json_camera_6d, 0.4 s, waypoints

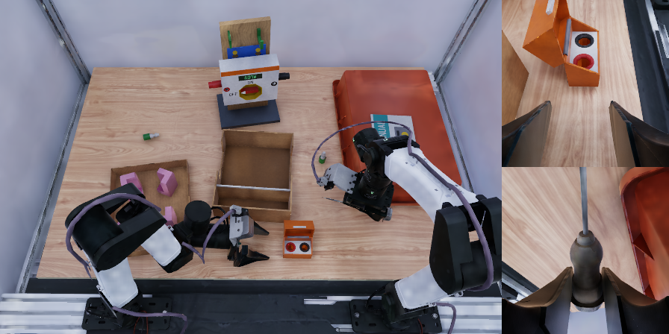R 307 107 950, 2 51 86, 36 -81 47, 29. L 32 188 939, 98 10 17, 0 86 -51, 57. Camera 947, -1 -51 -86
{"right": {"position": [0.307, 0.107, 0.950], "rotation": [-0.932, -0.303, 0.197, 0.361, -0.805, 0.471], "gripper": 0.029}, "left": {"position": [0.032, 0.188, 0.939], "rotation": [0.194, -0.503, -0.842, 0.004, 0.859, -0.512], "gripper": 0.057}}

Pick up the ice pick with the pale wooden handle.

{"right": {"position": [0.283, 0.086, 0.940], "rotation": [-0.905, -0.401, 0.144, 0.413, -0.739, 0.532], "gripper": 0.000}, "left": {"position": [-0.001, 0.187, 0.918], "rotation": [0.182, -0.373, -0.910, -0.003, 0.925, -0.380], "gripper": 0.058}}
